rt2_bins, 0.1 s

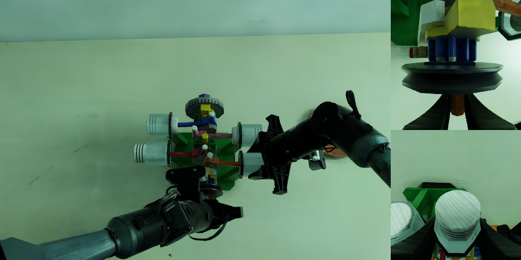R 295 -113 119, 1 49 -87, -100 2 0, 48. L 198 -15 91, 26 -34 -91, -3 -94 34, 18. Camera 18 12 855, 44 0 -90, -2 -100 -1

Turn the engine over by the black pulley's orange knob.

0 128 128 128 128 128 128 239 128 130 128 128 127 128 255
